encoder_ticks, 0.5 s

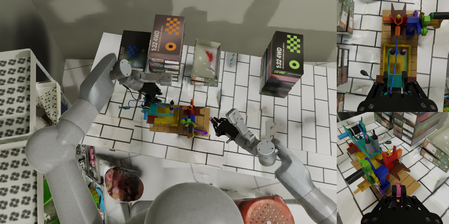R joints 20 66 -37 -117 60 26 4, 467 -146 175, 65 59 -48, 68 -74 1, 8. L joints -103 24 118 -56 -59 11 -66, 554 87 212, 3 -54 -84, -100 3 -5, 25. Camera 68 54 1236, 38 -1 -93, 2 -100 2
2271,2798,1627,722,2731,2347,2091,8,879,2319,3393,1416,1374,2175,1294,25

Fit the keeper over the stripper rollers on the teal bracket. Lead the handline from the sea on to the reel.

2271,2798,1627,722,2731,2347,2091,0,883,2344,3411,1479,1385,2140,1229,26
